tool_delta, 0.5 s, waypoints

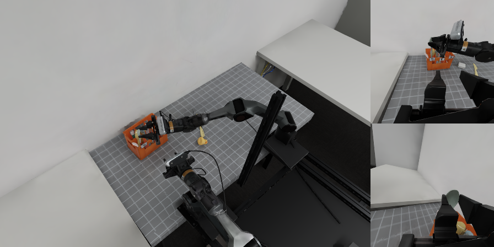R -206 960 689, -97 0 -24, -23 -26 94, 31. L -59 959 552, -51 38 77, 84 0 55, 46. Camera 1197, 0 79 61, 100 0 0

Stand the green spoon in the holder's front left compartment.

R433503499498498501469 L500500500500500500501
